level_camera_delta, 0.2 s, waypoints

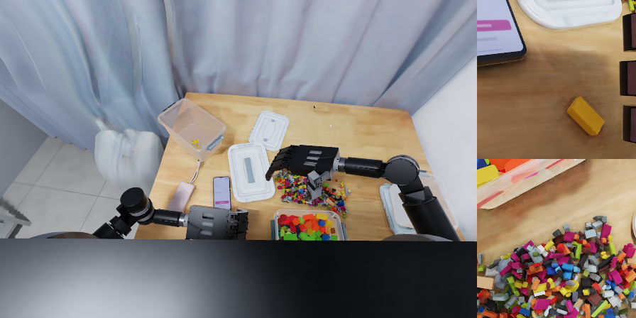R 223 710 285, -66 55 -52, -6 65 76, 113, tips -35 85 167, 54 205 223, 49 233 199, 47 251 166. L -42 824 153, 44 62 -65, -81 -3 -58, 54, tips -25 -97 158, -25 -153 166, -32 -175 142, -31 -192 114. Base. Camera 914, 0 86 50, 100 0 0

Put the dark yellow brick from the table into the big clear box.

R510518526510518494499t500500500i501500500m500500500r500500500 L518513510513505501501t500500500i501498501m501498501r501498501 B500500500
